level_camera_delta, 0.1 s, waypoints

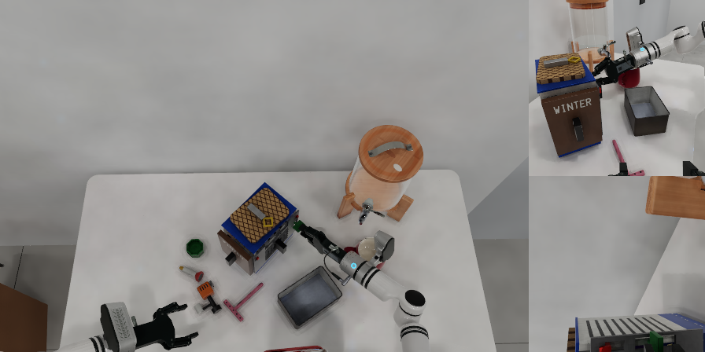R 100 1214 423, -71 26 65, 21 96 -17, 22. L -188 1124 174, 75 56 35, 42 0 -91, 62. Camera 1328, -1 90 44, 100 1 0

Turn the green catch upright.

R489501513499501502501 L500500500500501500500
